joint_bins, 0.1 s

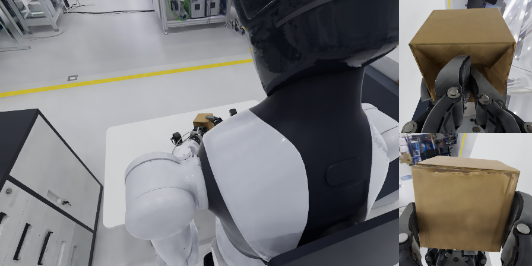R joints -85 -80 69 -97 4 15 15, 473 -28 165, 77 57 -30, -26 -15 -95, 88. L joints 90 -91 -74 -95 -6 12 -18, 460 7 165, 79 -57 -20, 31 10 95, 0. Camera -165 216 888, 62 -19 -76, -30 -96 0

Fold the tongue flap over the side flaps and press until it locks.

128 128 128 128 128 128 128 182 128 129 128 127 128 128 128 0
